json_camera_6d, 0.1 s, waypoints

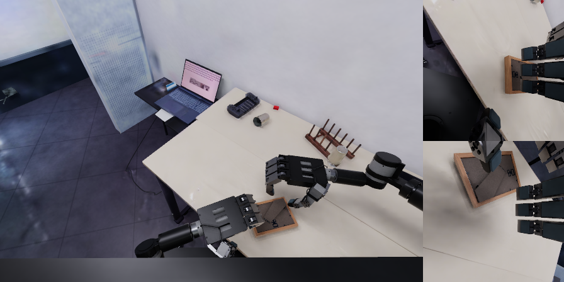R 267 208 755, -6 71 70, 68 54 -49, 58, tips -111 -59 135, -119 -124 137, -95 -144 137, -72 -164 129. L 92 314 678, 9 59 80, 54 -71 46, 71, tips -112 56 137, -127 135 138, -103 156 138, -78 174 130. Base. Camera 812, 1 -65 -76
{"right": {"position": [0.267, 0.208, 0.755], "rotation": [0.730, -0.450, 0.515, 0.681, 0.540, -0.495], "gripper": 0.058, "thumb": [-0.111, -0.059, 0.135], "index": [-0.119, -0.124, 0.137], "middle": [-0.095, -0.144, 0.137], "ring": [-0.072, -0.164, 0.129]}, "left": {"position": [0.092, 0.314, 0.678], "rotation": [-0.838, -0.392, 0.380, 0.538, -0.709, 0.456], "gripper": 0.071, "thumb": [-0.112, 0.056, 0.137], "index": [-0.127, 0.135, 0.138], "middle": [-0.103, 0.156, 0.138], "ring": [-0.078, 0.174, 0.130]}, "base": [0.000, 0.000, 0.000]}

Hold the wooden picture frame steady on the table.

{"right": {"position": [0.271, 0.208, 0.755], "rotation": [0.734, -0.446, 0.512, 0.676, 0.546, -0.495], "gripper": 0.058, "thumb": [-0.112, -0.059, 0.135], "index": [-0.120, -0.125, 0.137], "middle": [-0.095, -0.144, 0.137], "ring": [-0.072, -0.164, 0.129]}, "left": {"position": [0.092, 0.316, 0.682], "rotation": [-0.839, -0.398, 0.372, 0.539, -0.706, 0.459], "gripper": 0.069, "thumb": [-0.111, 0.054, 0.138], "index": [-0.126, 0.134, 0.138], "middle": [-0.103, 0.156, 0.138], "ring": [-0.078, 0.174, 0.130]}, "base": [0.000, 0.000, -0.001]}
